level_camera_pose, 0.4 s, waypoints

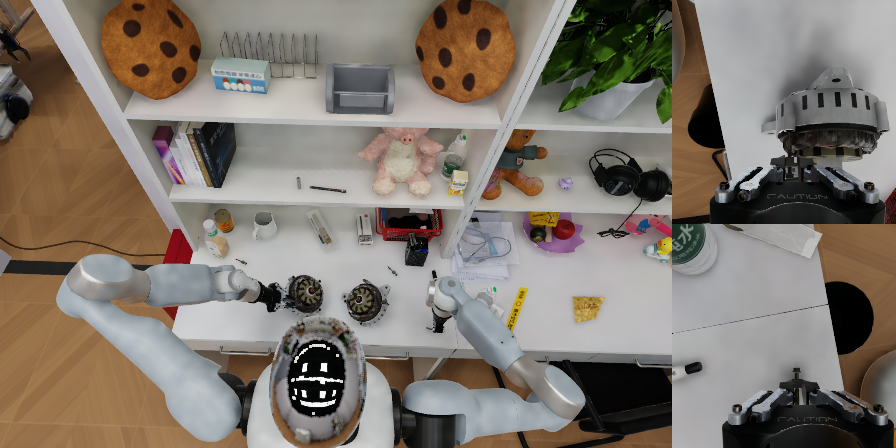R 355 1349 485, 8 100 -1, -21 0 -98, 10. L -126 1243 535, 59 79 14, -1 -16 99, 13. Camera 1368, 1 82 57, 100 -1 0
R589837371508600499479500402010 L469811384559579514499484599013

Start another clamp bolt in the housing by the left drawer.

R589838371508600499479501402000 L467813384559580514498484599000
